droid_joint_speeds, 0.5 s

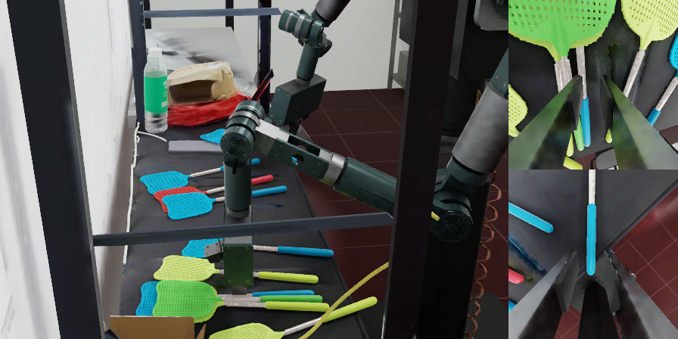R joints -63 64 35 -122 24 117 105, 302 -254 58, 19 -17 -97, -70 -72 -1, 25. L joints -106 -98 105 -95 -9 111 -14, 474 289 30, -2 -20 -98, -10 -97 20, 17. Camera 559 1179 658, -11 -90 -42, -99 12 0

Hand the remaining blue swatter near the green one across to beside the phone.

[0.00, 0.00, 0.00, 0.00, 0.00, 0.00, 0.00, 0.71, 0.01, 0.09, 0.26, 0.03, 0.09, -0.04, -0.17, 0.81]
